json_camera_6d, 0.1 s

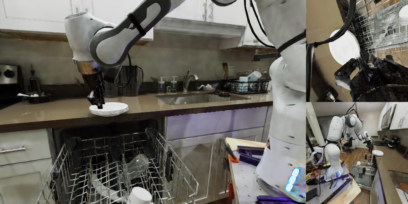R -229 9 655, 0 78 63, -4 63 -78, 26. Camera 245, 0 -97 -23
{"arm": {"position": [-0.229, 0.009, 0.655], "rotation": [0.999, 0.024, -0.027, -0.036, 0.628, -0.778], "gripper": 0.026}}

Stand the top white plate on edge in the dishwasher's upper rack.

{"arm": {"position": [-0.237, 0.008, 0.673], "rotation": [0.999, 0.006, -0.032, -0.028, 0.655, -0.755], "gripper": 0.025}}
